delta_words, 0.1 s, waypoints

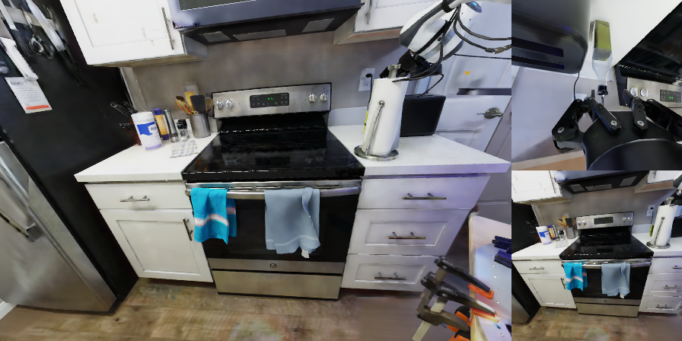R 629 74 1002, -17 64 75, -97 1 -24, 64. Camera 343, -4 45 89, 100 8 0

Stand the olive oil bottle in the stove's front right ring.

R right 2 down 30 away 26 tipaway 1 ccw 2 tipleft 1 close 1
